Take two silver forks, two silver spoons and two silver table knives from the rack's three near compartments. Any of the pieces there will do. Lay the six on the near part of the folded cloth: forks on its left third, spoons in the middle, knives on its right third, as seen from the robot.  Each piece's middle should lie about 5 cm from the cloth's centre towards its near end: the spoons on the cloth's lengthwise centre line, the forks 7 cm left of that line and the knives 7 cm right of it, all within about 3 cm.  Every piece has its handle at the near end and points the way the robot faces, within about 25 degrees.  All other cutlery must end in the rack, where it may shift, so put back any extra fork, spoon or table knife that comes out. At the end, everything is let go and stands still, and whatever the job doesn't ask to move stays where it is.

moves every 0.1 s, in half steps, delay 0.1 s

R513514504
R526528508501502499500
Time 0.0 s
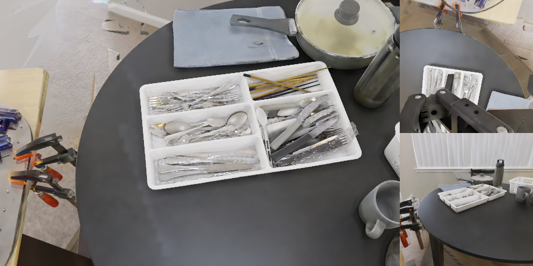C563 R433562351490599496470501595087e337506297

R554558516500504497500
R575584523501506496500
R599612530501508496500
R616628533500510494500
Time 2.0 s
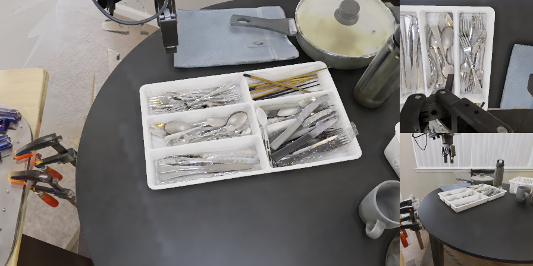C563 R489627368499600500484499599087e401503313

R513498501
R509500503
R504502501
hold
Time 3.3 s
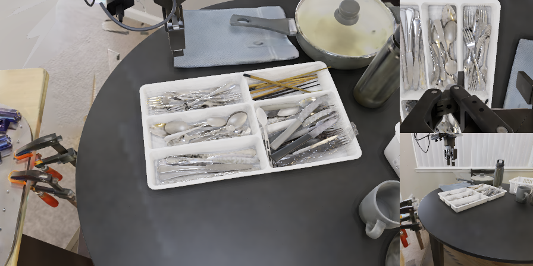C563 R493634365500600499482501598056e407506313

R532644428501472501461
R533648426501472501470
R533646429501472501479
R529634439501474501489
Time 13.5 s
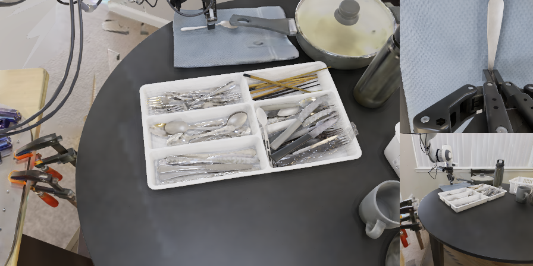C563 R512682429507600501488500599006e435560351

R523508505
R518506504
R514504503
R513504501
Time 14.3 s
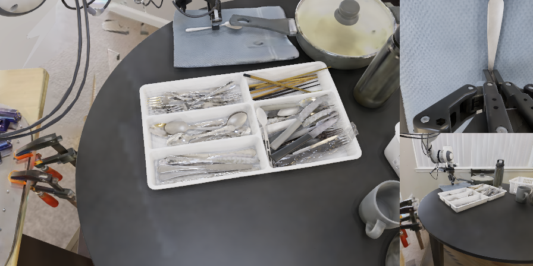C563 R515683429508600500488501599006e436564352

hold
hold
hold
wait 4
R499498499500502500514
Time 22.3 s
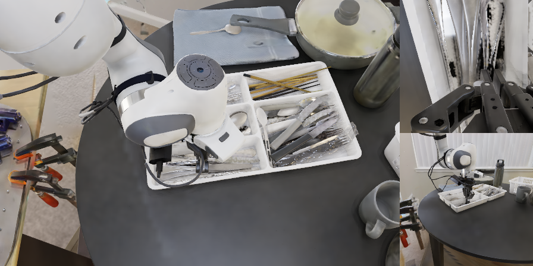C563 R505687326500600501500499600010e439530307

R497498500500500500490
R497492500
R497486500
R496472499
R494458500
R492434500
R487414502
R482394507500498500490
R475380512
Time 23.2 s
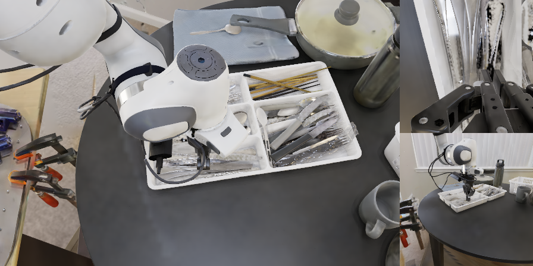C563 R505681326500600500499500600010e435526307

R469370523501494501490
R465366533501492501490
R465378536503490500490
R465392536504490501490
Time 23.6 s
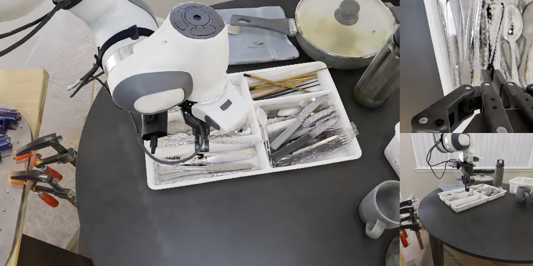C563 R504662330501600498496502600010e424516307

R471424524504492501490
R475452514504494501490
R482476507504494501490
R484490504506496503490
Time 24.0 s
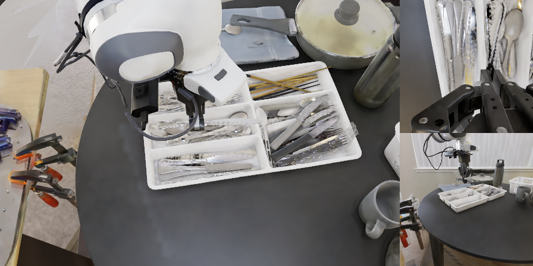C563 R502653333501600498494502600010e417510307

R487496504506496503490
R489494506506496503490
R492494506504496501490
R492494506
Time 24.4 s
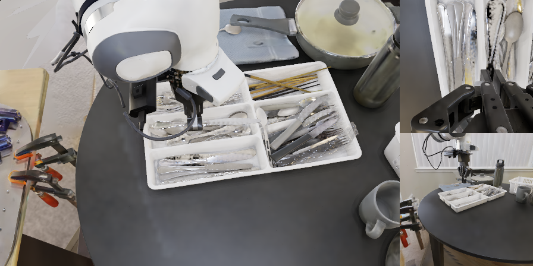C563 R501653333501600498493502600010e416510307

R493494504
R494494503
R497494500
R499496501
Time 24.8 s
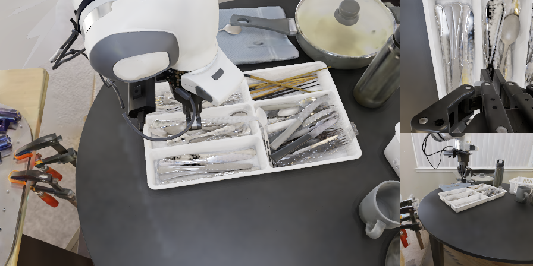C563 R500652333500600500492500600010e416510307

hold
hold
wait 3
R496508524
R491512547
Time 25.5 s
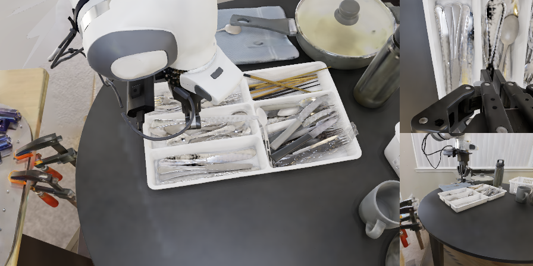C563 R500652333500600500491500600010e415509307

R480526595
R472538635500504500490
R466550669500506497490
R469558683499506496490
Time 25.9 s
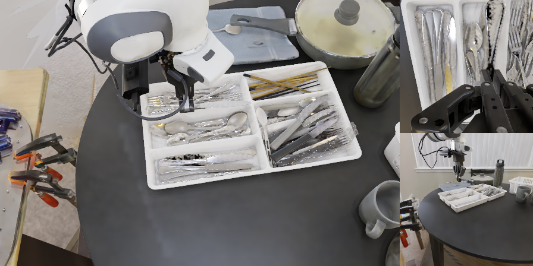C563 R494654349499600500490499600010e416510312

R478562688500506494490
R485564687500506494490
R490566684500506494490
R492570683499506493490
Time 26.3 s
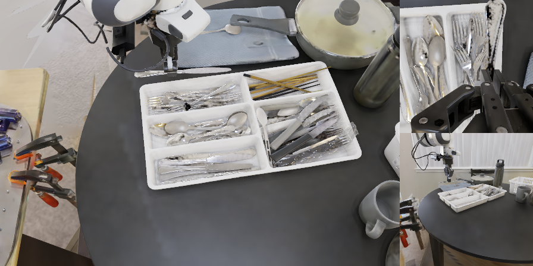C563 R486659376499600501491499600010e419515323

R497580671499506493490
R502590658499504493490
R520600629499504493490
R536608606499504493490
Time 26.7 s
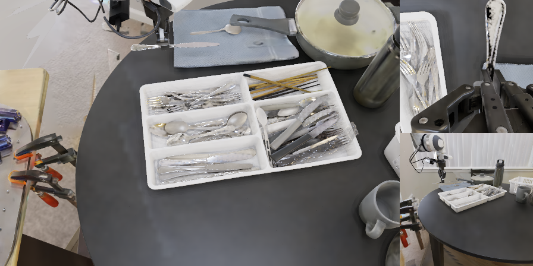C563 R481667400499600501492499600010e423524334

R566596573499504493490
R588582553499504493490
R608564536499504493490
R616550524497502494490
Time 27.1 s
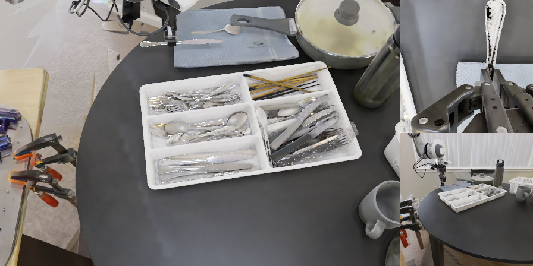C563 R488677409500600502494498600010e429534341

R613542519496500496490
R609540515
R593542513
R578544512
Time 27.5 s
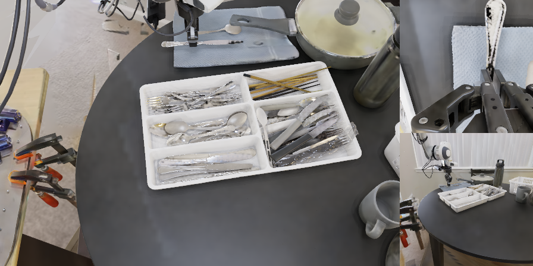C563 R502679410501600502495498600010e434542342

R558544512
R544542509
R531536508
R524530507
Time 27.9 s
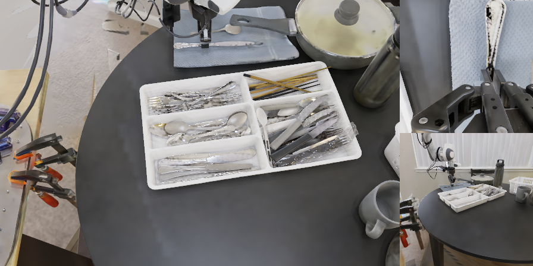C563 R507681411501600502495498600010e436547343

R518526504
R517524503
R513524501
R513524501
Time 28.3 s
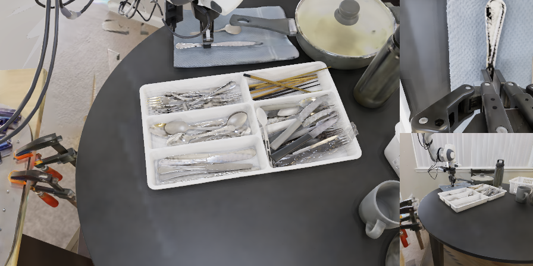C563 R508682411501600502494498600010e437550343

R510522501
R510516501
R507508501
hold
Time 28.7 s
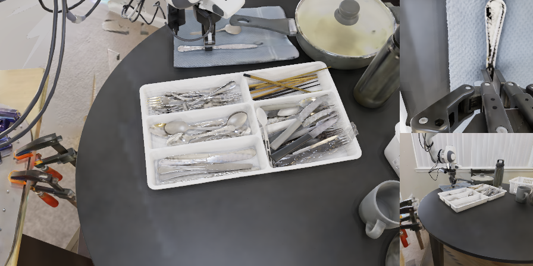C563 R510685411501600501494499600010e438552344

R500496500
R499494499
R497496497
R499496496
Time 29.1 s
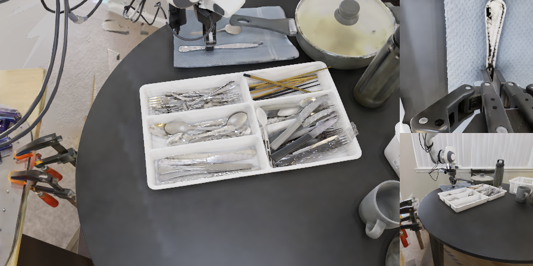C563 R510685412502600500493500600010e438553344

R497496497
R497496497
R497496497
R497496497
R497496497
R497496497500502500514
R496496499500502500507
R494496497500502500507
R494498497
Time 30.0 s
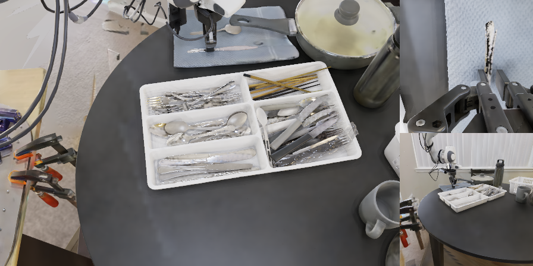C563 R510685412502600500493500600016e438552344

R489490494
R484480493
R470454485
R455428478
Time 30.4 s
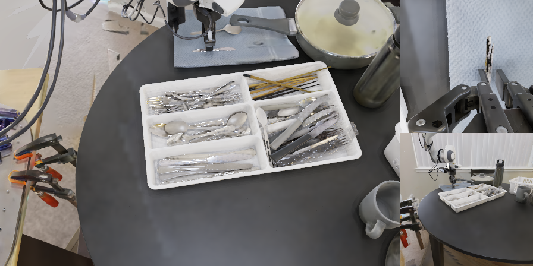C563 R509683411502600500494500600017e436548343

R437404453500492500500
R424388431501486501500
R442400393501474501500
R466418363503460503500
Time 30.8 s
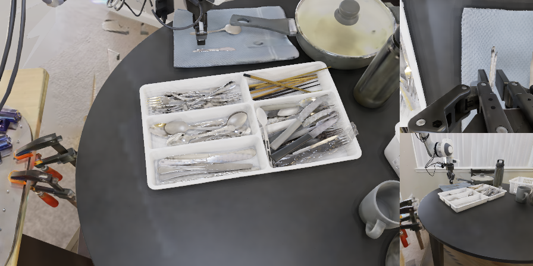C563 R502669404502600498490502600017e432536338

R507460342504452504500
R537496337506446503500
R544534364507452501500
R539560395508460500500
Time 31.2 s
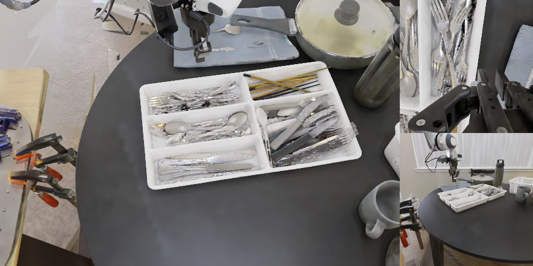C563 R505664378499600496470503595017e430526326

R522566446508472500500
R514566483510480498500
R511552511508486497500
R512538520508488497500
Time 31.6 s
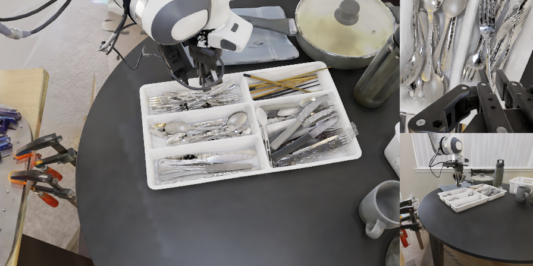C563 R506671368498600496462503592017e433527321

R516524521508490497500
R517516520508492497500
R520512520507492496500
R520512520507494496500
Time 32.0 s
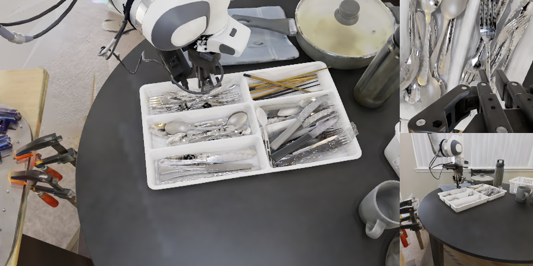C563 R506673368498600497460502592017e435529322

R520512520507494496500
R516514515507494499500
R513512513504496499500
R509508508
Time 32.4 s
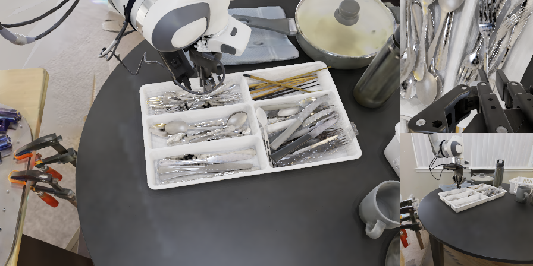C563 R507674370500600499458501591017e435530322

R507504504
hold
hold
R499496499
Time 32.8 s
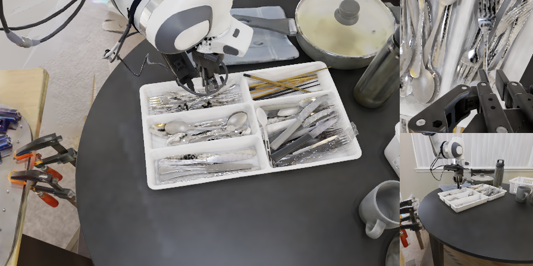C563 R509675370500600500457500591017e436531322

R496498499
R496498499
R496498499
R497498497
R497498497
R497498497
R497498497
R497506497
R496514496
R496528496500498500500
R496542496
R499546496
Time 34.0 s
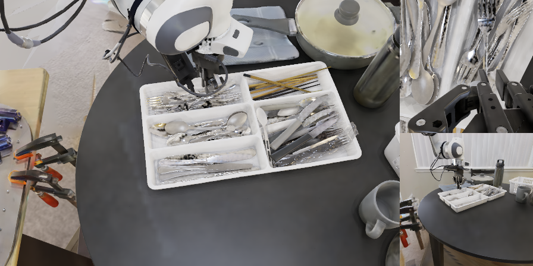C563 R508676370500600500457500590017e437532322

R503544497500496500500
R507536499
R511528500
R516522501
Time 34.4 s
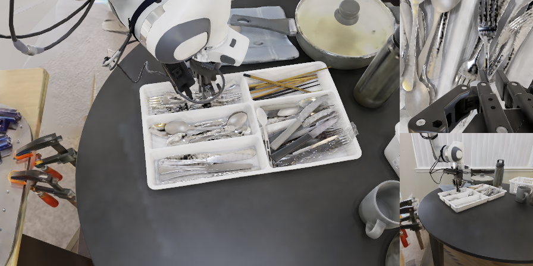C563 R506681370498600500457499590017e439534322

R516520501
R516516501
R514514500
R514510500
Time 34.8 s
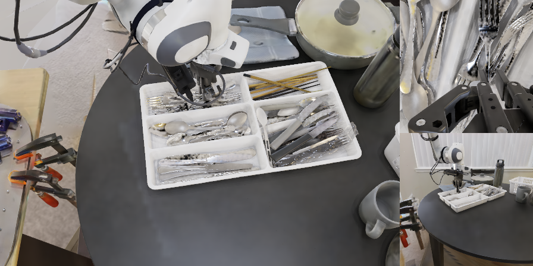C563 R506683370498600500457499590017e439536322

R514510500
R514508500
R514508500
R511508500
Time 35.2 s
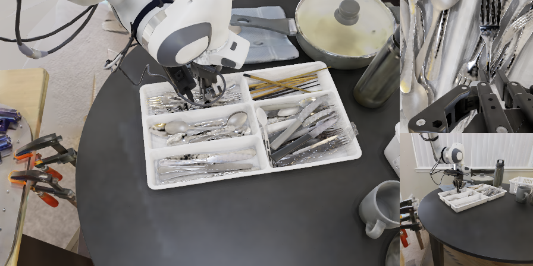C563 R507683370498600500456499590017e440536322

R507506501
R503504503
hold
hold
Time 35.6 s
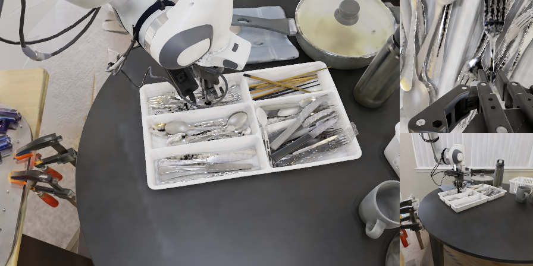C563 R508685370499600500456500590017e440537323

hold
hold
hold
hold
R499498499500502500483
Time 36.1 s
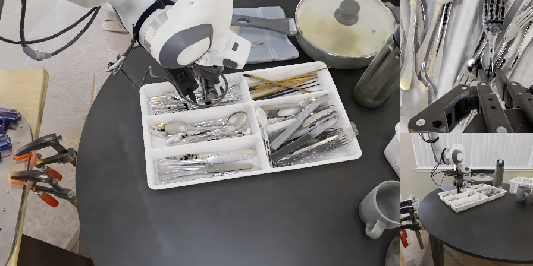C563 R508685370500600500456500590017e440537323

R499498499500502500483
R497498500500502500485
R497498500500502500493
R497498500500502500493
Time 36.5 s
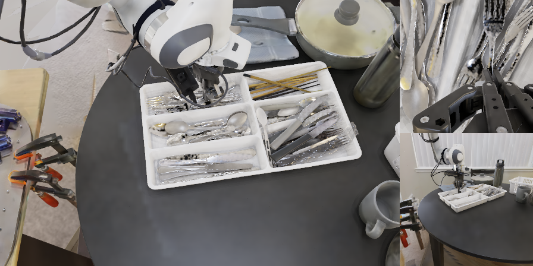C563 R508684370500600500456500590007e440537323

R497498500500502500493
R497492500
R497488500
R496474501
R494460500
R489438500
R482420499
R465400502500506503493
R451386505499510504493
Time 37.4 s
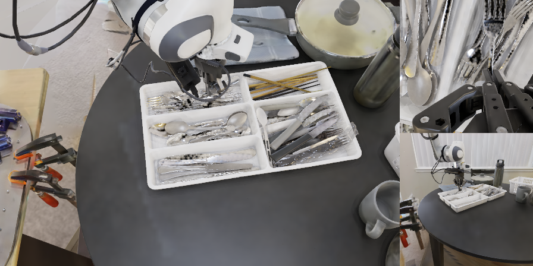C563 R510677371502600501455501590007e437532323

R434376511499518507493
R424372515499522507493
R422384513499522507493
R425400511497522506493
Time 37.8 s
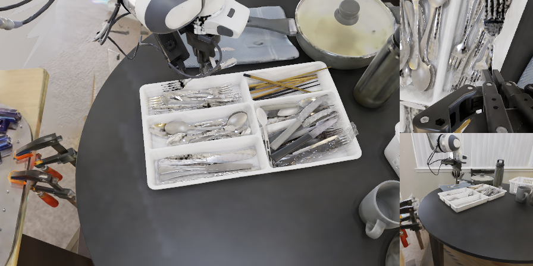C563 R505661375502600501463500593007e429523321

R439430502497516506493
R450456496497512506493
R463476492499508507493
R470488490499506507493
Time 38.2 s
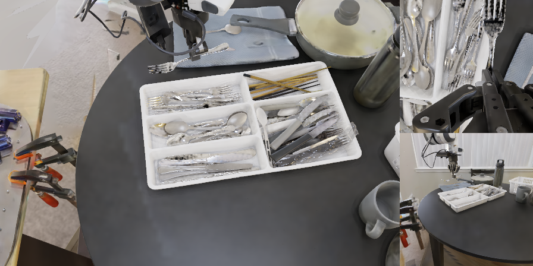C563 R500653377503600501468500595007e423517321

R474492492499504507493
R477492492499504507493
R477492492500504506493
R479490493500504506493
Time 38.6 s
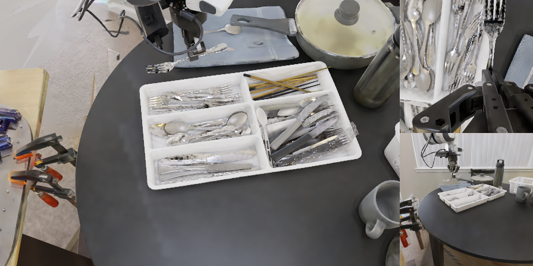C563 R499653377502600501469500595007e422516321

R482490493
R487490496
R493492496
R497496497
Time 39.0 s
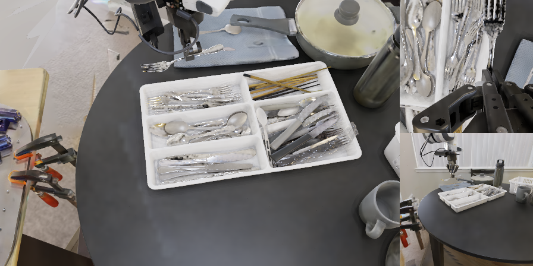C563 R497652376500600500470500596007e421515320

hold
hold
R501504501
R503504503
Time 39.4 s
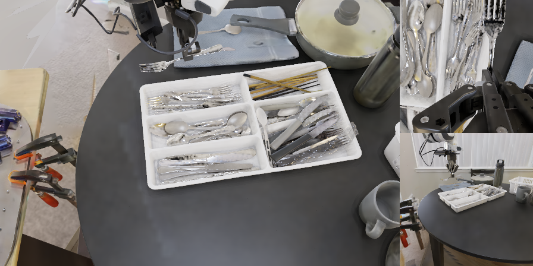C563 R497651376500600500471500596007e420515320

R503504503
R503504503
R503504503
R503504503
R503504503
R504504513499484499493
R506506525499470499493
R509508548500440497493
R515510565499416496493
R522514578499398496493
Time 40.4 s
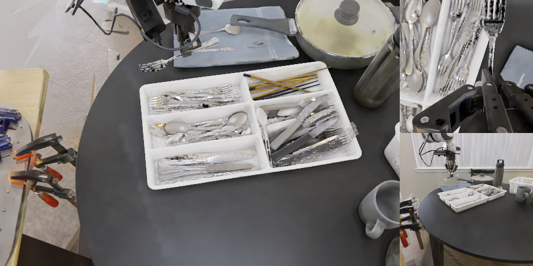C563 R495651381500600501450499586007e421516321

R526516585496390496493
R531518586496386496493
R532520587496384496493
R532520587496382496493
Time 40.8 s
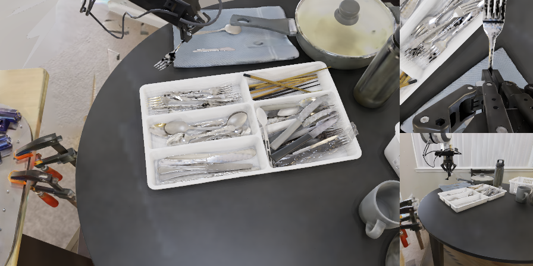C563 R496652394502600501411501546007e425520324

R532520587494382497493
R533520589494382497493
R533518592494382497493
R533520592494382494493
